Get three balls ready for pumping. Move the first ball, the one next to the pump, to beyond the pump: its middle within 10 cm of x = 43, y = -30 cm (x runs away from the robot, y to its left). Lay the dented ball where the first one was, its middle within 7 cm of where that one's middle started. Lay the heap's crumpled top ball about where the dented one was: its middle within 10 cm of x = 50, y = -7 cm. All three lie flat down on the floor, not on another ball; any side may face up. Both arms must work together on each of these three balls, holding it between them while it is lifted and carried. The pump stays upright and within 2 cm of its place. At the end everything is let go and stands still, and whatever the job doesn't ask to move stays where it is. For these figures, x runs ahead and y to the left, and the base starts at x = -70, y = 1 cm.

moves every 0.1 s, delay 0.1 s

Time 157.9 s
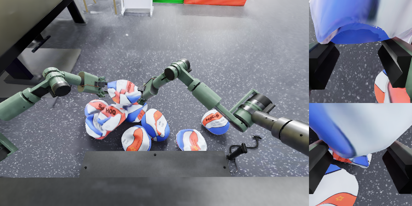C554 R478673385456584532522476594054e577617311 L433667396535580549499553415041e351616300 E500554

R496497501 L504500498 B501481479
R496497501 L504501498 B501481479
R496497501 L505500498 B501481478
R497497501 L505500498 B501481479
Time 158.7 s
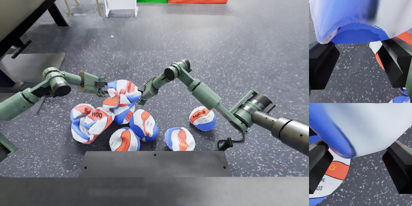C554 R478673385456584532522476594054e577617312 L433667396536580549499553415041e351616300 E500554

R497497501 L505501498 B501481478
R496497501 L505501498 B501480478
R496497501 L504500498 B501480478
R496497501 L504500498 B501480478
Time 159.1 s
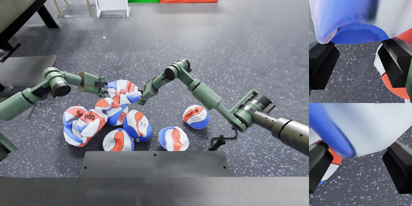C554 R478673385456584532522476594054e576617312 L433667396536580549499553415041e351616300 E500554

R496497501 L505500498 B501485484
R496497501 L505500498 B501490489
R496497501 L504500498 B501495494
R497497501 L504500498
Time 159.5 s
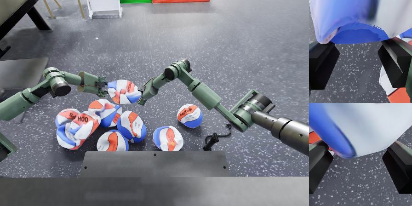C554 R479673385456584532522476594054e576617312 L433667396536580549499553415041e351616300 E500554

R497497501 L504501498
R496497501 L505500499
R496497501 L505500498
R496497501 L504501498
R502503502 L510506500
R508508503500502502500 L517511502500501499500
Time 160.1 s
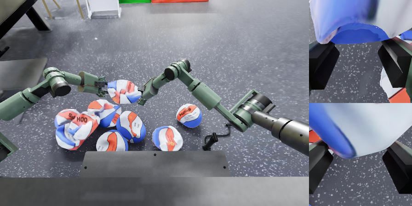C554 R479673385456584532522476594054e577618311 L433667397535580549499553415041e352616301 E500554

R518517505500503502500 L526520504500502499500
R525524506500503501500 L533526506500503499500
R528527506500503501500 L537528506500503499500
R528527506500503502500 L537528506500503499500
